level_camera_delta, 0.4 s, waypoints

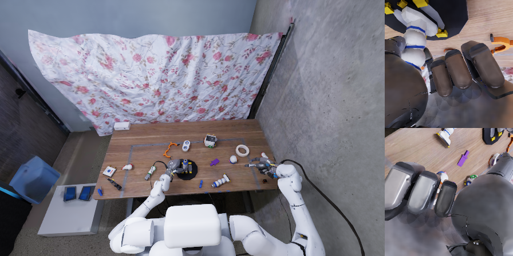R 381 995 522, -75 65 6, -57 -60 -56, 94, tips -57 -103 236, -63 -215 241, -20 -140 138, -1 -142 133, 16 -149 128. L -49 1211 627, 48 86 15, -34 2 94, 29, tips -84 143 213, -85 187 218, -43 152 124, -25 150 119, -8 162 111. Camera 1284, 1 76 65, 100 -1 0

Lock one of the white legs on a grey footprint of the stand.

R500500500 L492502507503511501471t500499500
